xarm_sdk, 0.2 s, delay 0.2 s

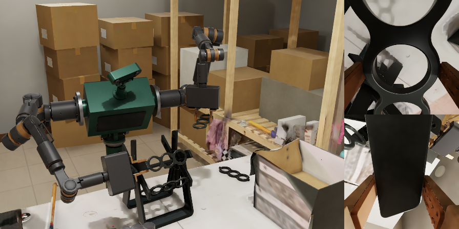R 714 -34 277, -18 98 0, -45 -8 89, 33. L 540 288 359, 3 3 -100, 65 76 4, 59. Base. Head 19 44. Camera 1905 -373 932, -88 33 -34, 35 94 0
right.set_servo_cartesian([714.4, -34.2, 277.0, 90.0, 27.0, -169.8])
right.set_gripper_position(395)
left.set_servo_cartesian([540.2, 287.8, 358.7, 177.5, -0.1, 139.4])
left.set_gripper_position(700)
base.move(0.0, 0.0, 0.0)
head.move(19.3, 43.8)

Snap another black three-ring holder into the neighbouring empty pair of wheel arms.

right.set_gripper_position(308)
left.set_servo_cartesian([553.5, 251.3, 427.5, 177.2, -0.4, 123.2])
left.set_gripper_position(209)
head.move(19.2, 43.7)
